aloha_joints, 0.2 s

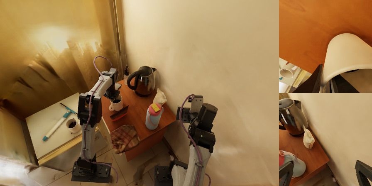R joints -18 50 59 -45 -17 -10, 273 -267 309, 82 3 -57, 2 -100 -2, 90. L joints -9 131 110 -69 -3 12, 438 174 75, 0 6 -100, -35 -93 -6, 9. Camera -96 -27 1000, 54 1 -84, 5 -100 2
[-0.150, 2.289, 1.915, -1.208, -0.061, 0.212, 0.10, -0.315, 0.870, 1.021, -0.790, -0.290, -0.181, 1.00]

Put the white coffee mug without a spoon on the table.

[-0.144, 2.293, 1.894, -1.168, -0.066, 0.204, 0.00, -0.315, 0.870, 1.021, -0.790, -0.290, -0.181, 1.00]
